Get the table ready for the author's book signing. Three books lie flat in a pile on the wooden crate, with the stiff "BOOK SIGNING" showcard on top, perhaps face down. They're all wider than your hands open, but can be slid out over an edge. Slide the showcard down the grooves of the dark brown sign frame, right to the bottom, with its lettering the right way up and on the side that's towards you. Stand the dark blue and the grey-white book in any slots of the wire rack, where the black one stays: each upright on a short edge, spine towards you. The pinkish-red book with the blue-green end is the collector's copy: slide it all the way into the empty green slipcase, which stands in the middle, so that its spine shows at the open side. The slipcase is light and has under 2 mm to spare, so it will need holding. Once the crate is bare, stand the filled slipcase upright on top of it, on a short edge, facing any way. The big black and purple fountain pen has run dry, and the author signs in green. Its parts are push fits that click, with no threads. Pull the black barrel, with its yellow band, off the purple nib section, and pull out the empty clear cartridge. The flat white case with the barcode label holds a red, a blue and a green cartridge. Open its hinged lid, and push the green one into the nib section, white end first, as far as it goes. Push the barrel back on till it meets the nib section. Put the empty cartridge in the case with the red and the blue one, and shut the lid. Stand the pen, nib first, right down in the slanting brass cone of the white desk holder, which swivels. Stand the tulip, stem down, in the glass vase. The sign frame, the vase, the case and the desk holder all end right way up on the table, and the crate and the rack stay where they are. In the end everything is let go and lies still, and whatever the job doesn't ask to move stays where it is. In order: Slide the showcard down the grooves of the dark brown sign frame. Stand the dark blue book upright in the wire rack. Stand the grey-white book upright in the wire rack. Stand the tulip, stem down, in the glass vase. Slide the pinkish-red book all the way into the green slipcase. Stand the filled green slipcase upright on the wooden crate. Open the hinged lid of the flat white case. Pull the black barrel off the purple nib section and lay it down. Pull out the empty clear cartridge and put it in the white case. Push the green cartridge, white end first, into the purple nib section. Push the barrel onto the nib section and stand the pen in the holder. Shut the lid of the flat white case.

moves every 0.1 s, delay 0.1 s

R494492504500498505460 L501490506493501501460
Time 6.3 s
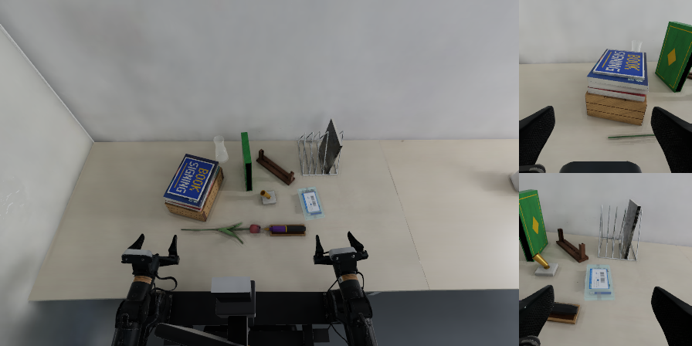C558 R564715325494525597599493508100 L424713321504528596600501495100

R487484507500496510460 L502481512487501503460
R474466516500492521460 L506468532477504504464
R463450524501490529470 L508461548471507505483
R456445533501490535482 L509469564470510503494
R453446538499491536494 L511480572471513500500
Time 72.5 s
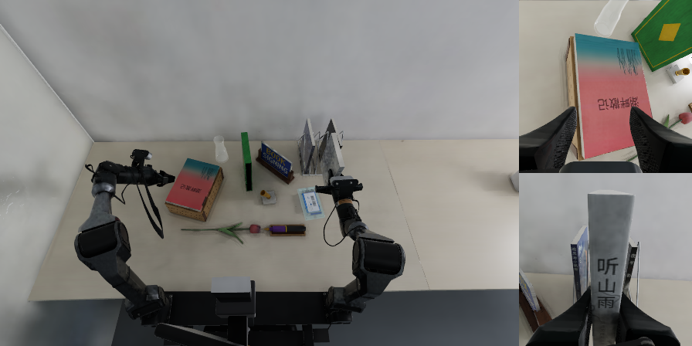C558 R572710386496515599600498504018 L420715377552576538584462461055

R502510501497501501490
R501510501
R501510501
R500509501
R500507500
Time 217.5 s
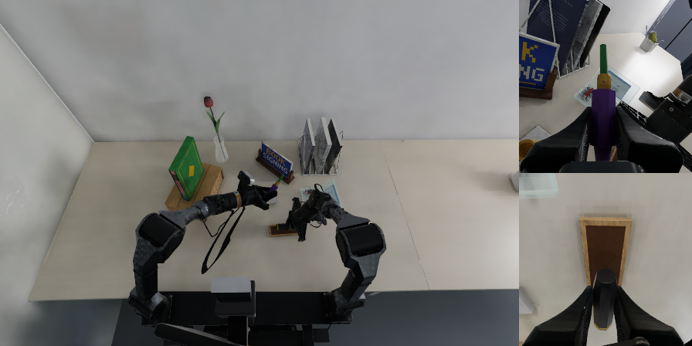C558 R534752345467594496509499400022 L518720365588531534546455424022

R501489501
R501492501
R501493501
R501493501
R501493501
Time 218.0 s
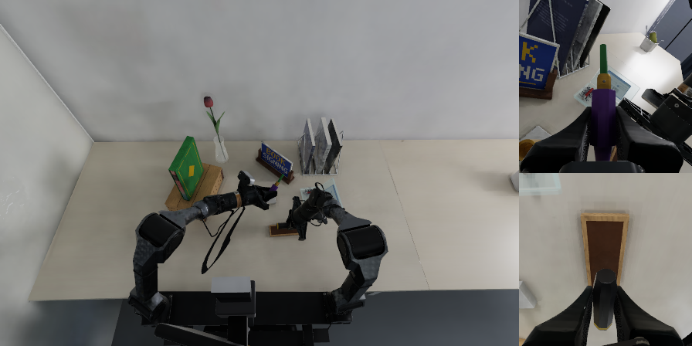C558 R534750345467594496509499400022 L518720365588531534546455424022

R501494501
R501497501
R501498501
hold
hold
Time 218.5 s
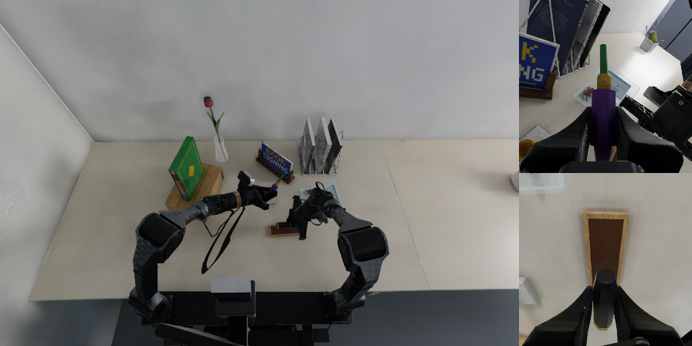C558 R534749345467594496509499400022 L518720365588531534546455424022

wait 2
R501495509505496502490
R502489517510492503490
R504477534520482504490
R505467547528475505490
R508458555534471503490
R511454556537470501490
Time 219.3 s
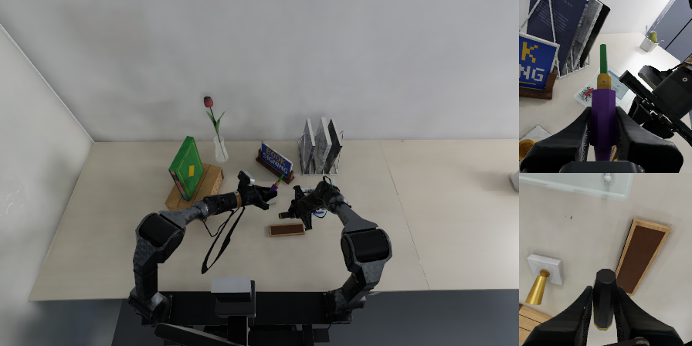C558 R536740359461591513531526409022 L518720365588531534546455424022

R515452553538471498490
R517450551539471495490
R516448548539472493490
R513446545539472492490
R495446539537472495490
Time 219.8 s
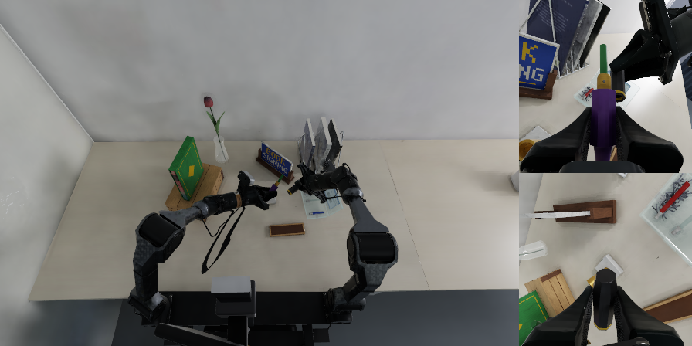C558 R542719380454579540563561452022 L518720365588531534546455424022

R478447535536470498490
R471458526529475500490
R473470519522480501490
R481487511512489501490
R488496506505494501490
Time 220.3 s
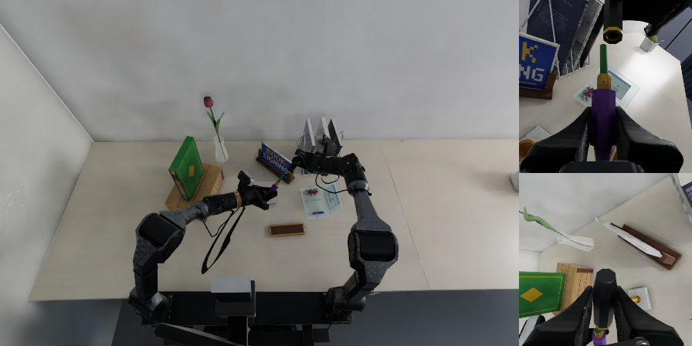C558 R536702390442562552572570496022 L518720365588531534546455424022

R493501503501497501490
R495503503
R495503503
R495503502
R496502502
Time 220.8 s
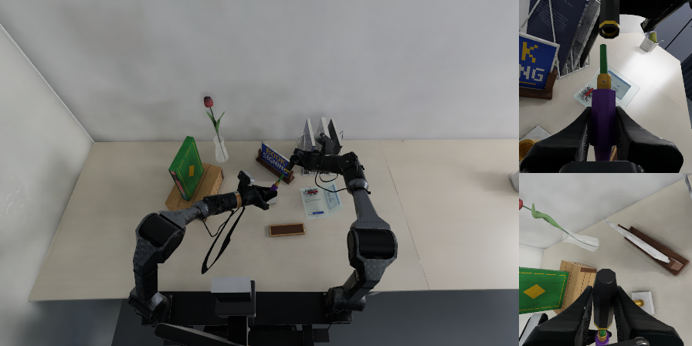C558 R534701391439561551571570501022 L518720365588531534546455424022

R498501502
hold
hold
hold
hold
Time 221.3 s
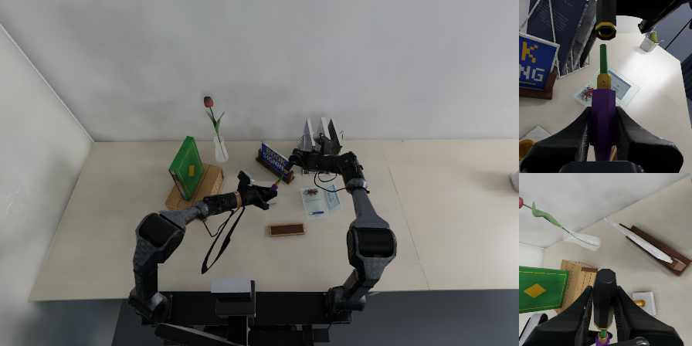C558 R533702391439561551571571501022 L518720365588531534546455424022

R499501499
R498502499
R497503497
R496505496
R496507495
R496506495
R497504495
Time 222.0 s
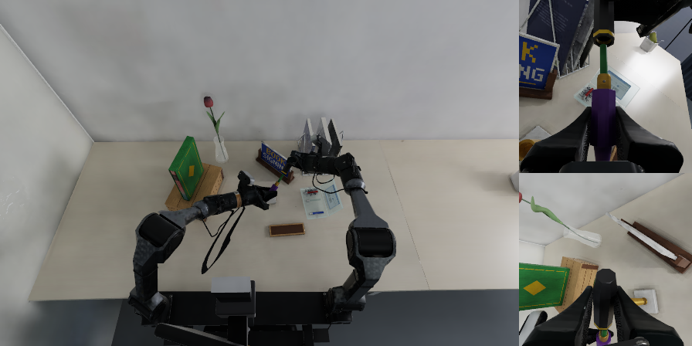C558 R531704390438561549570571501022 L518720365588531534546455424022

R497503494
R496502492
R495502492
R497501494
R497501494
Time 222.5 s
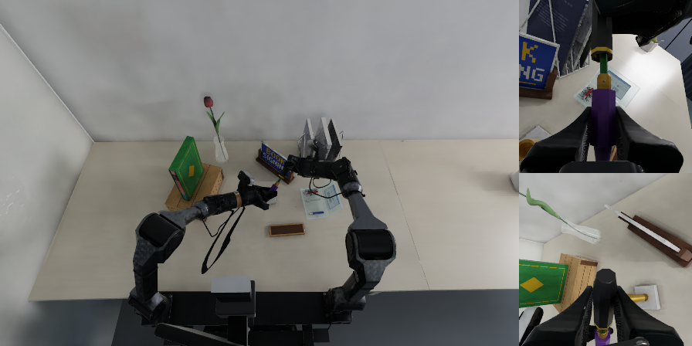C558 R528706387438561549570571501022 L518720365588531534546455424022

R498501494
R497501494
R499499495
R499499496
R499499496
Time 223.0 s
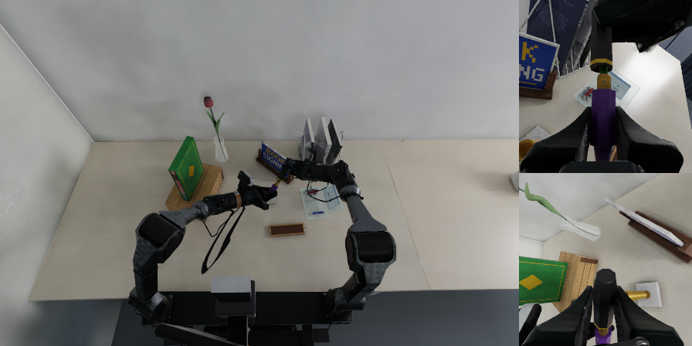C558 R527708386438561549570571501022 L518720365588531534546455424022

R500499496
R501498497
R502498498
R502497499
R502497499
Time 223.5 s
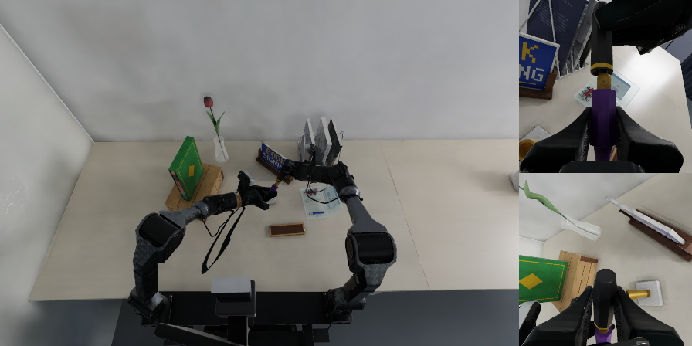C558 R526708385438561549570571501022 L518720365588531534546455424022

R502498499
R501498499
hold
hold
hold
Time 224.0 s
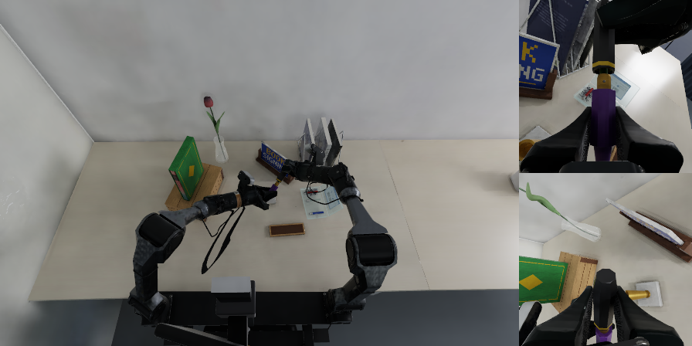C558 R527707385439561550571571501022 L518720365588531534546455424022

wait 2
R500501499500499500490
hold
R499501498
R498502497
R497502497
R497502497
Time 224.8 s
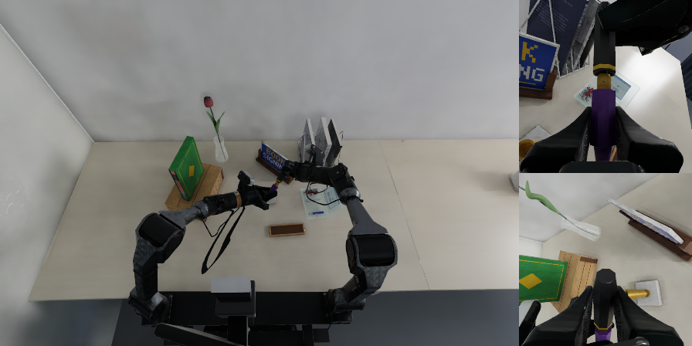C558 R526708384438561550571571502022 L518720365588531534546455424022

R497502498
R498502498
R498501498
R499501499
R499500499
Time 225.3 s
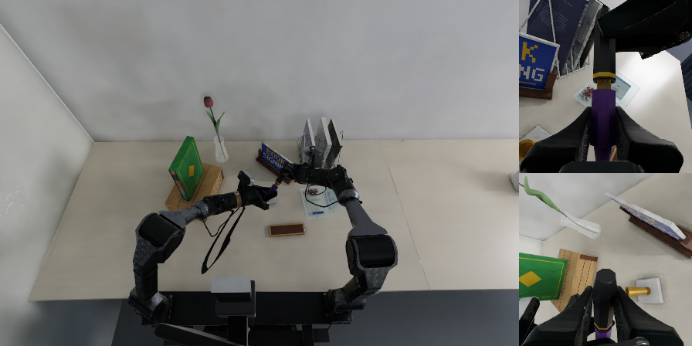C558 R526709383438561550571571502022 L518720365588531534546455424022

hold
hold
hold
hold
hold
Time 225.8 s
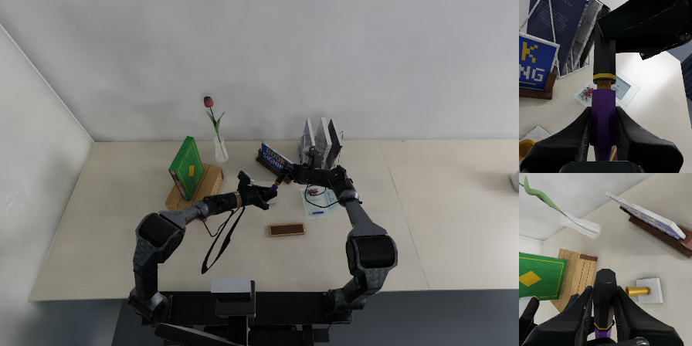C558 R526709383438561550571570502022 L518720365588531534546455424022

hold
R499501499
R498502498
R497503497
R496503496
R495504495
R495504495
R495505495
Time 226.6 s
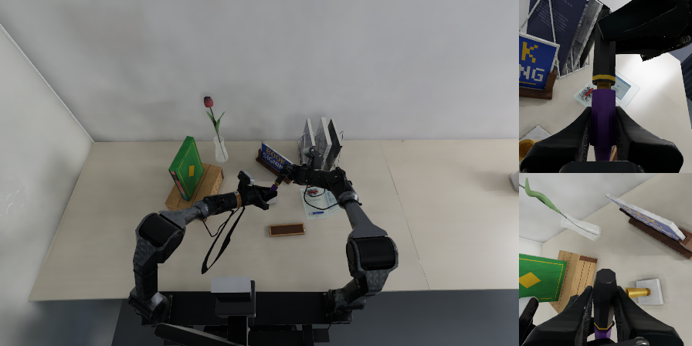C558 R525709382439560552571570502022 L518720365588531535546455424022

R495505496
R495505496
R496505496498498499490
R496505496498498500490
R496505496497498500490
R496504496498498500490
R496504496
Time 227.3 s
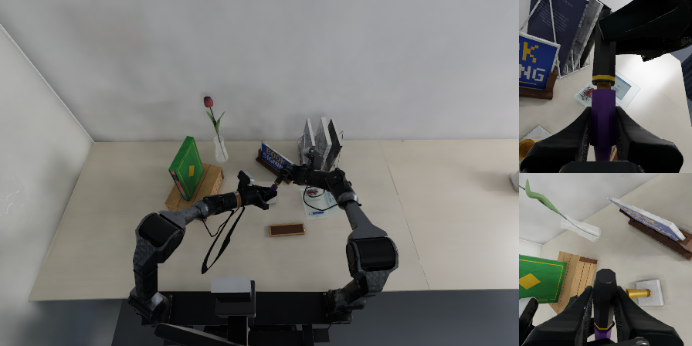C558 R525709382440560552571570502022 L518720365588532535546455424022

R497503496
R498502497
hold
hold
L500499499500500500528
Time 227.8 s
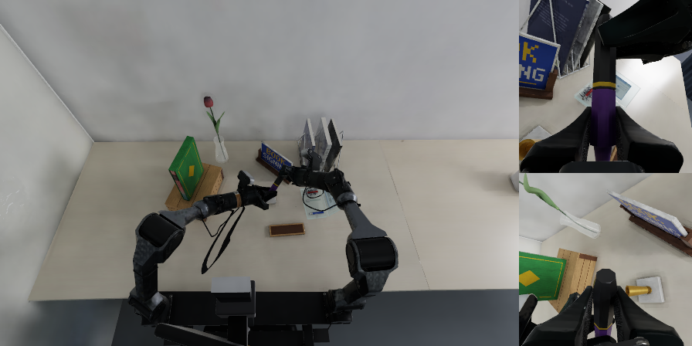C558 R524710381439561551571570502022 L518720365588532535546455424022

L500500499500500500528
L500500499500500500523
R503500503 L500500500500500500505
R504500505
R504500504
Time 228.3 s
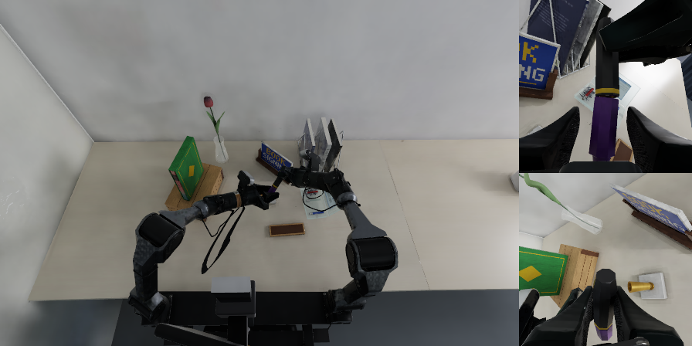C558 R523710380438561549571571503022 L518720365588531535546455424049

R503500504
R502499503 L495498499
R502499502 L490497498
R501499502 L479494494
R501499502 L470493490
R495501500503496496490 L464495484
R488502499505492492490 L463496480499500502500
R476503497511483483490 L465504466495500503500
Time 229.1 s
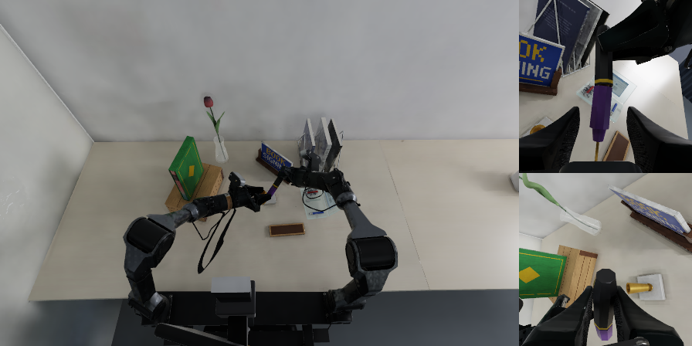C558 R523711380438562549573569505022 L508716360589531535546454424049

R466504496516475476490 L466511455493500504500
R460502496521471473490 L467518445491500505500
R459501496523469472490 L467522441490501505500
R458498496525469473490 L473519452491501505500
R457495497527469474490 L480515463493500504500
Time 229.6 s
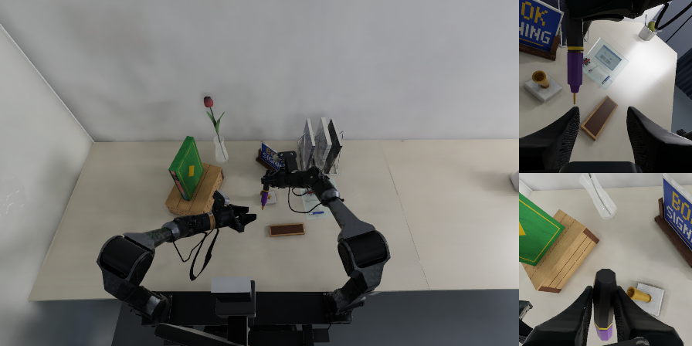C558 R506713377443570542579535550022 L495721339587539531548449429049

R458495499528469475490 L488509480496500502500
R458496501528469476490 L493506491
R462501505527469475490 L496504497
R465506508527469474490 L497503498
R473507509522475479490 L497503499
